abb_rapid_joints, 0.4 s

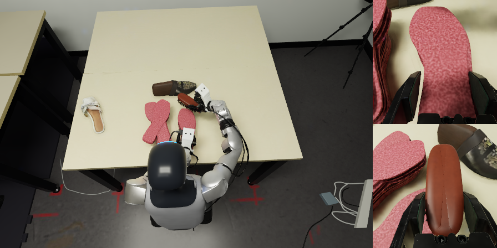R joints -79 -47 44 41 53 31 44, 434 -89 137, 52 68 -52, 76 -64 -8, 43. L joints -41 -2 -44 -18 -55 55 83, 294 -56 69, 87 -10 -49, -17 -98 -11, 58. Camera -139 -43 1031, 46 -1 -89, -5 -100 -1
T_ROB_R: MoveAbsJ [-78.7,-46.7,44.1,40.7,53.2,31.4,44.4], vmax, fine, tool0;
T_ROB_R: g_MoveTo 42.7;
T_ROB_L: MoveAbsJ [-40.6,-1.5,-43.9,-18.4,-55.1,55.2,83.0], vmax, fine, tool0;
T_ROB_L: g_MoveTo 57.9;

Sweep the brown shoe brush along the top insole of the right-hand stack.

T_ROB_R: MoveAbsJ [-79.2,-49.2,44.2,39.1,53.0,31.8,46.9], vmax, fine, tool0;
T_ROB_R: g_MoveTo 0.0;
T_ROB_L: MoveAbsJ [-40.7,-1.6,-43.8,-18.4,-55.3,55.4,83.1], vmax, fine, tool0;
T_ROB_L: g_MoveTo 45.3;
